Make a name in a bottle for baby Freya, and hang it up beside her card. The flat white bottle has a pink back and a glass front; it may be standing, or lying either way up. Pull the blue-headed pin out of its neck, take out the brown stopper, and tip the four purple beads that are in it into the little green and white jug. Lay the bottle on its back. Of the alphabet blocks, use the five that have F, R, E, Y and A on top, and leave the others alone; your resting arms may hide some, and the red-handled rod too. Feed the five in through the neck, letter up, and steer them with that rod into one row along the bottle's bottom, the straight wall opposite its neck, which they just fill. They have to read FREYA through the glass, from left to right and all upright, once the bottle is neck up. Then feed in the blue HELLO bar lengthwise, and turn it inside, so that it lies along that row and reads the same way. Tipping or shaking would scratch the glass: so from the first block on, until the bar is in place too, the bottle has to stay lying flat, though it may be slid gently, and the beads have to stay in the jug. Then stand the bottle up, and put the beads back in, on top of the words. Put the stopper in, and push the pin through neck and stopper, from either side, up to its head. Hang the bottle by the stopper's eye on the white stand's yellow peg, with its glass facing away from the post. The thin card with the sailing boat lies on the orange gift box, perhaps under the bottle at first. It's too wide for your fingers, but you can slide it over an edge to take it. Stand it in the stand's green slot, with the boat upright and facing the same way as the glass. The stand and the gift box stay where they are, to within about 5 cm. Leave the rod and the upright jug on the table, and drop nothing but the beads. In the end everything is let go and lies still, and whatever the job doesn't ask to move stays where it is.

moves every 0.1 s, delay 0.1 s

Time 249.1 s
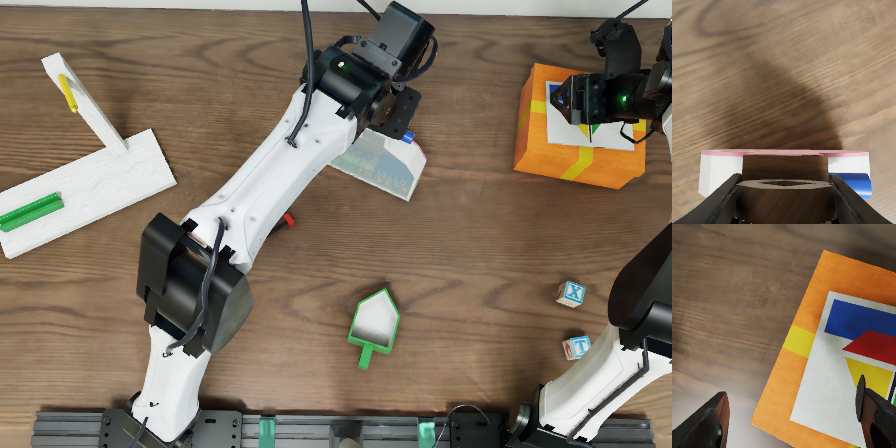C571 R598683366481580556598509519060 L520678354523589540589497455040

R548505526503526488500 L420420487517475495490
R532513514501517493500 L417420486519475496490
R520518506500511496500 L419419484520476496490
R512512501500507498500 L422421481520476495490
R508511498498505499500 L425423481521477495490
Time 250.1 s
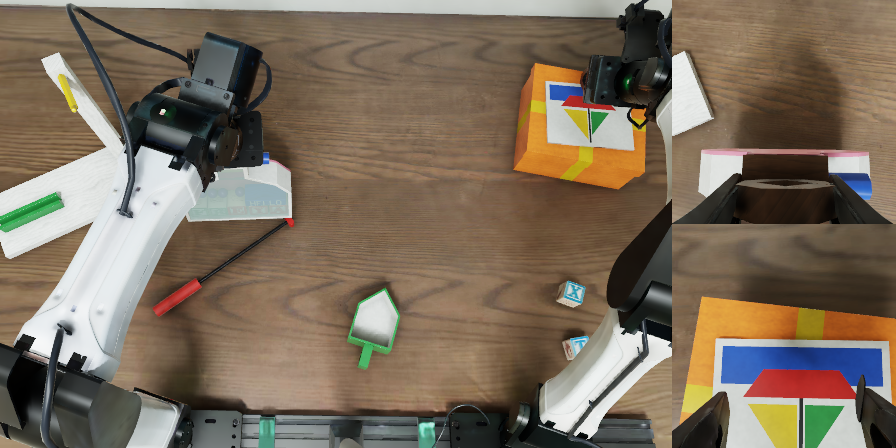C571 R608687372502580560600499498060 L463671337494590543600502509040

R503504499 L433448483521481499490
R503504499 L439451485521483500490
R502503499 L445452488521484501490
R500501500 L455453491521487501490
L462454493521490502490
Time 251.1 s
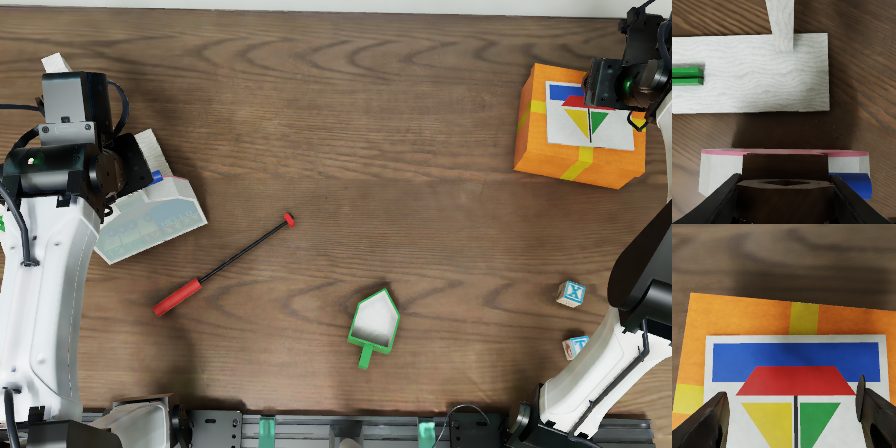C571 R609688371503580560600499497060 L429676329481590538591501542040

L484444525520499505490
L488440521521500506490
L490439519521500506490
L491439516521500506490
L491439516521500506490
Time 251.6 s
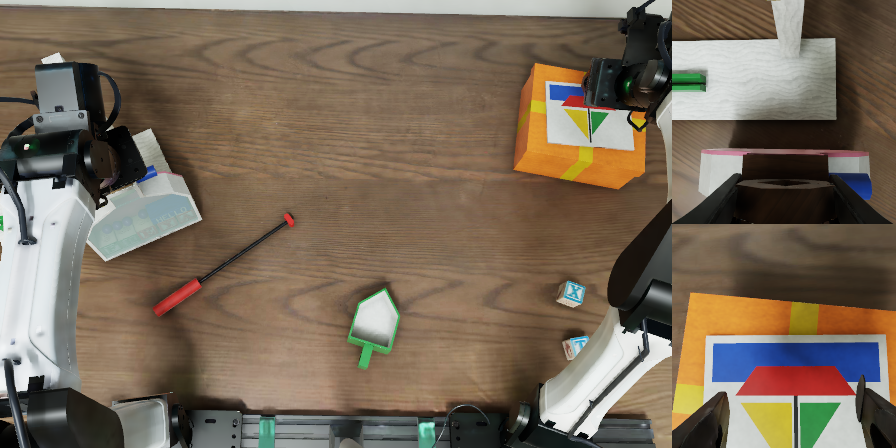C571 R609688371503580559600499497060 L427677331481591538591501542040

L491439516521500506490
L491439516521500506490
L492444512519499505490
L495454505515499504490
L497466499510499503490
L497480499506499502490
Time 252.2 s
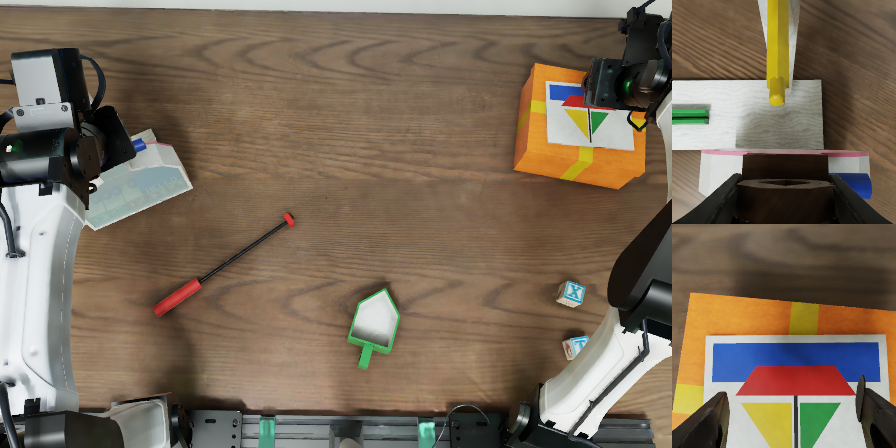C571 R609688371503580559600499497060 L426664336478583552591497542040

L497491499503499501490
L498499499
hold
hold
hold
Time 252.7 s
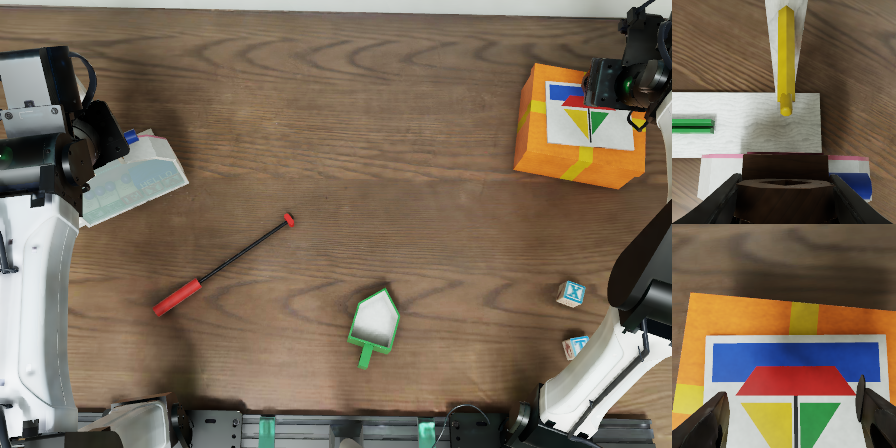C571 R609688371503580559600499497060 L425662336477581554590497542040

hold
hold
hold
L501502500
L501502500
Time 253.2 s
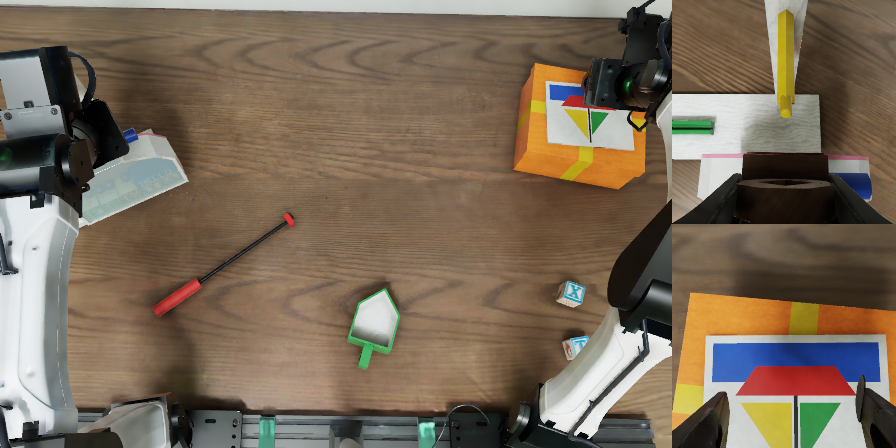C571 R609688371503580559600499497060 L425662336477581554590497542040

L501503500
L501502500
L501502500
L501503499
L501503499
L501503499
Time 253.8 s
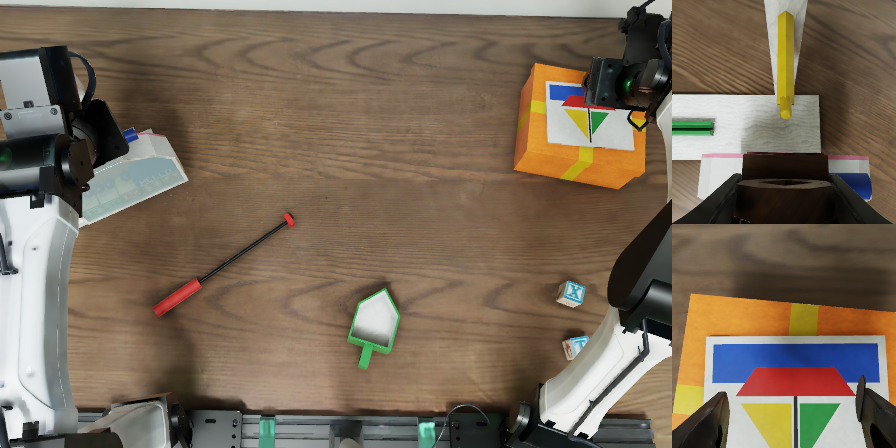C571 R609688372503580560600499497060 L425662336477581554590497542040

L500503499
L500503499
L501503499
L501502500
hold
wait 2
